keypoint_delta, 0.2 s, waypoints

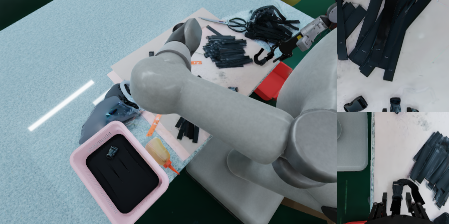R 487 733 597, -56 82 -13, -68 -37 64, 36. L 49 759 492, 0 100 1, -98 0 -21, 39. Camera 795, 0 92 39, 100 0 0

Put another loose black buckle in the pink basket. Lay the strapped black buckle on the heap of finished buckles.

R485525503497498502503502496 L502521494503500499495501498
